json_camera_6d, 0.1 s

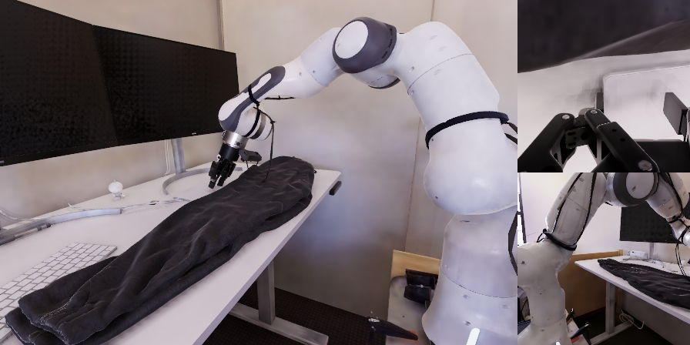R -162 48 954, -40 90 18, -36 3 -93, 60. Camera 297, -4 -97 -25
{"arm": {"position": [-0.162, 0.048, 0.954], "rotation": [0.842, 0.441, -0.311, -0.359, 0.026, -0.933], "gripper": 0.060}}

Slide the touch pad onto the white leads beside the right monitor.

{"arm": {"position": [-0.156, 0.046, 0.949], "rotation": [0.821, 0.449, -0.351, -0.408, 0.034, -0.912], "gripper": 0.060}}
